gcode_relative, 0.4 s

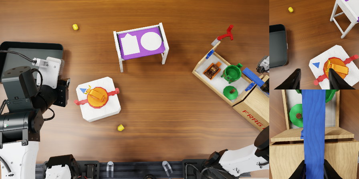R 273 -436 150, 16 14 -98, 67 -74 0, 20. L 268 240 249, 69 -18 -71, -25 -97 0, 36. Camera 29 22 903, 30 0 -95, -1 -100 0

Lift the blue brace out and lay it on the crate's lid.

T1 G91 G1 X-29.4 Y-38.2 Z-3.0 A0.4 B0.0 C-0.1 S8.2
T2 G91 G1 X0.0 Y0.0 Z0.0 A0.0 B0.0 C0.0 S36.3
